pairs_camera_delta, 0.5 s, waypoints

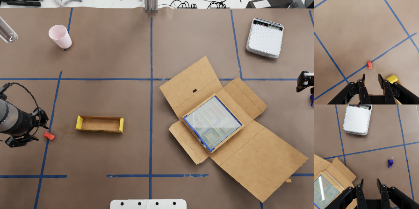R 520 -52 706, 0 35 94, 99 15 -5, 46. L -406 97 702, -1 34 94, 56 -78 29, 45. Camera 792, 1 -35 -94

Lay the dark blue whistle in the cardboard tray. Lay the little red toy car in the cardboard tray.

R: position x=+139 y=+4 z=+56 rotation rx=+0.0 ry=+0.6 rz=+1.5 grip=-1 | L: position x=+0 y=+0 z=+0 grip=-1
